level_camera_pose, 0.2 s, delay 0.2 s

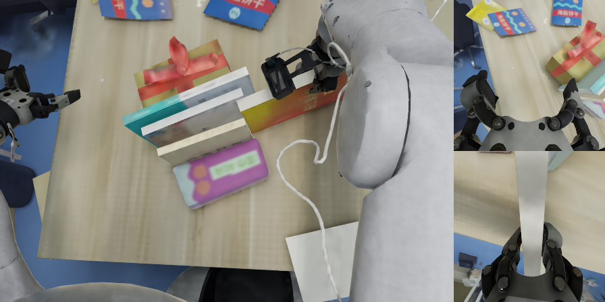R 18 725 318, -29 95 -9, -32 -1 95, 29. L -485 605 316, 32 58 75, 93 -2 -37, 121. Camera 842, -21 95 24, 98 21 0
R505681329471595491468499595029 L379651329532558575593498463121

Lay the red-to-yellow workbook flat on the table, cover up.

R505679329471595491468500595008
